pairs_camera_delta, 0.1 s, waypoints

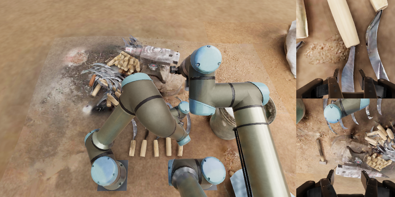R 160 -126 726, 0 -7 100, -100 0 0, 57. L 181 203 1190, -12 49 86, -93 -36 7, 42. Camera 1197, 0 -52 -86

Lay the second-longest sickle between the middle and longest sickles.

R: position x=+0 y=+0 z=+0 rotation rx=-0.1 ry=-0.1 rz=-0.1 grip=+1 | L: position x=+1 y=+0 z=+0 rotation rx=-0.1 ry=-0.2 rz=+0.1
